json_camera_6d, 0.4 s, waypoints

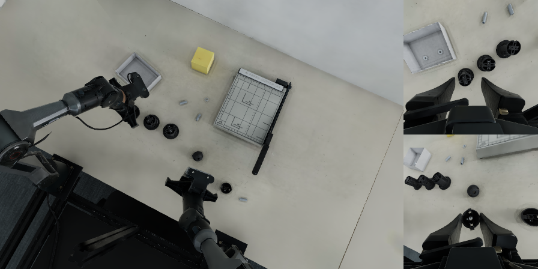R -34 137 1040, -7 -41 91, 91 35 22, 35. L -227 -90 1051, 12 9 99, 45 88 -13, 54. Camera 1101, 0 -19 -98
{"right": {"position": [-0.034, 0.137, 1.040], "rotation": [0.413, -0.842, -0.347, 0.908, 0.353, 0.225], "gripper": 0.035}, "left": {"position": [-0.227, -0.090, 1.051], "rotation": [0.885, -0.461, -0.062, 0.451, 0.883, -0.133], "gripper": 0.054}}

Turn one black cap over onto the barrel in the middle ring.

{"right": {"position": [-0.099, 0.090, 0.982], "rotation": [0.629, -0.774, -0.077, 0.651, 0.470, 0.597], "gripper": 0.022}, "left": {"position": [-0.184, -0.063, 0.986], "rotation": [0.734, -0.446, -0.512, 0.455, 0.883, -0.116], "gripper": 0.054}}
